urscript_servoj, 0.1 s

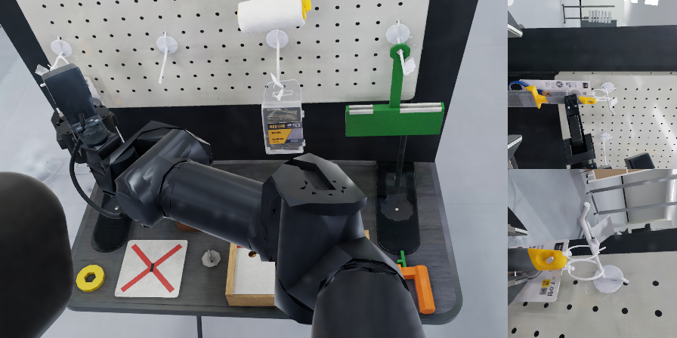R joints -59 0 82 -63 -67 2 -25, 605 214 317, 78 58 -23, 59 -81 -4, 41. L joints 26 46 3 -97 45 -23 -26, 446 351 290, 87 -48 7, -48 -88 0, 91. Camera 9 -202 883, 63 14 -76, 8 -99 -12
servoj([-1.0335, 0.0075, 1.4307, -1.0911, -1.1623, 0.0354, -0.4403]) # right
rq_move(157) # right
servoj([0.4458, 0.7990, 0.0544, -1.6896, 0.7915, -0.3991, -0.4524]) # left
rq_move(37) # left

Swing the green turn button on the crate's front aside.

servoj([-1.0311, -0.0400, 1.4418, -1.1793, -1.1729, 0.0449, -0.4844]) # right
rq_move(155) # right
rq_move(38) # left
